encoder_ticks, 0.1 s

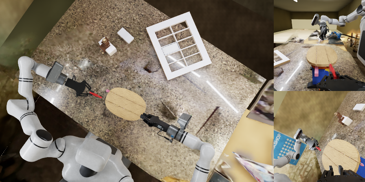R joints 22 68 -100 -81 -40 -80 158, 295 -98 213, -2 95 -32, 49 -27 -83, 20. L joints -14 -80 71 64 61 111 267, 268 199 172, 7 -95 -32, -100 -7 2, 14. Camera 292 -54 1163, 10 5 -99, 48 -88 1
2304,2821,914,1128,1596,1133,3851,20,1884,1133,2852,2773,2742,3312,5089,14

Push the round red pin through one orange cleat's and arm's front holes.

2214,2849,921,1108,1621,1170,3860,21,1881,1099,2872,2719,2770,3313,5156,0
